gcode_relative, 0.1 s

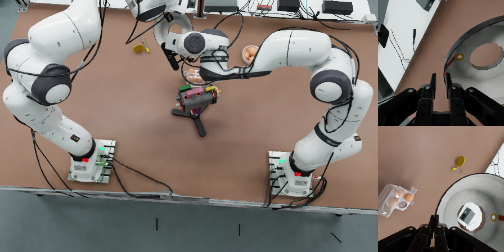R 443 75 331, 56 18 -81, 64 53 56, 5. L 558 173 443, 54 17 -83, -66 -52 -54, 19. Camera -302 10 1276, 36 1 -93, 6 -100 1

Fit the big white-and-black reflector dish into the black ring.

T1 G91 G1 X-0.3 Y0.1 Z-0.2 A0.0 B0.0 C0.0 S0.0
T2 G91 G1 X0.0 Y0.0 Z0.0 A0.0 B0.0 C0.0 S19.1
